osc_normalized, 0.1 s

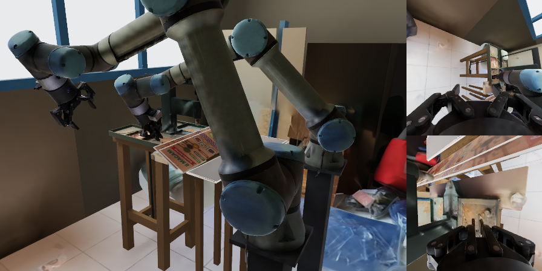R 655 -53 22, -2 -55 -84, 2 84 -55, 14. L 659 301 181, 14 -61 -78, -8 -79 61, 87. Camera -206 924 421, 52 -81 -29, -84 -54 0

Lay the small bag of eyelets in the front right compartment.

[0.040, 0.028, 0.137, 0.004, -0.007, 0.007, 0.69, 0.000, 0.000, 0.000, 0.000, 0.000, 0.000, -1.00]
